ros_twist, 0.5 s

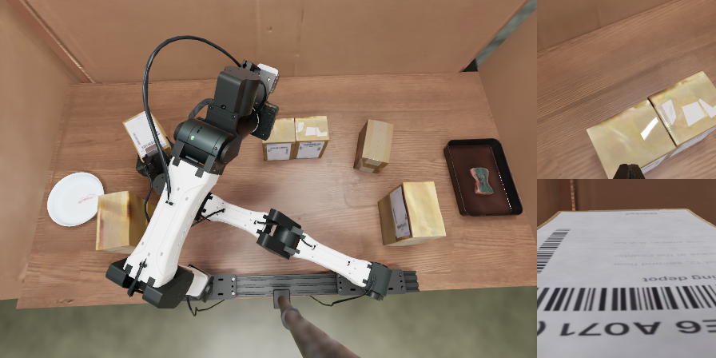R 404 383 156, 89 46 2, 46 -89 -1, 84. L 384 48 378, 68 -36 -64, -46 -89 0, 0. Camera 34 43 908, 32 0 -95, -3 -100 -1

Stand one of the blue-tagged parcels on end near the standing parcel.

right_twist: {linear: {x: 0.003, y: -0.002, z: 0.001}, angular: {x: 0.00, y: 0.00, z: 0.00}}
right_gripper: {position: 0.068}
left_twist: {linear: {x: 0.000, y: 0.000, z: 0.000}, angular: {x: 0.00, y: 0.00, z: 0.00}}
left_gripper: {position: 0.000}
